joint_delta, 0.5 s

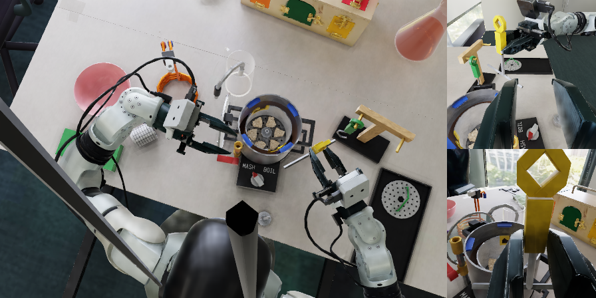R joints -10 -66 3 -35 63 10 14, 284 -86 215, 64 77 -2, 77 -64 4, 16. L joints -34 68 4 -20 -69 36 -63, 227 74 257, 4 -99 -12, -100 -4 -1, 29. Camera 87 24 936, 18 7 -98, 38 -92 0

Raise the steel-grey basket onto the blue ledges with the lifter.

R179591700590522602717484 L500499499499499501501501
